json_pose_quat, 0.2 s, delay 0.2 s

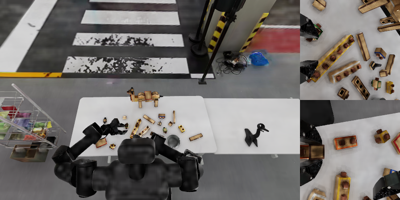R 307 33 50, 15 48 -86, 96 -29 0, 31. L 454 140 91, 32 -63 -71, -90 -44 -1, 47. Camera -94 -38 1429, 53 -4 -85, -4 -100 2
{"right": {"position": [0.307, 0.033, 0.050], "rotation": [0.155, -0.775, -0.576, -0.210], "gripper": 0.031}, "left": {"position": [0.454, 0.140, 0.091], "rotation": [0.199, 0.784, -0.490, 0.326], "gripper": 0.047}}

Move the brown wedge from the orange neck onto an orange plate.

{"right": {"position": [0.307, 0.033, 0.047], "rotation": [0.154, -0.777, -0.573, -0.210], "gripper": 0.016}, "left": {"gripper": 0.048}}
